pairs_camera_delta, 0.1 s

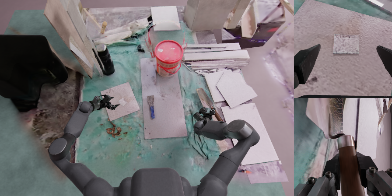R 534 93 1383, 57 -37 73, 41 -65 -64, 26. L -253 26 1413, 58 -16 80, 65 68 -34, 82. Camera 1383, -2 -43 -90

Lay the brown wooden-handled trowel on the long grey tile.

R: position x=-25 y=+4 z=-1 rotation rx=+0.1 ry=+0.1 rz=+0.1 grip=-26 | L: position x=+0 y=+0 z=+0 grip=+1
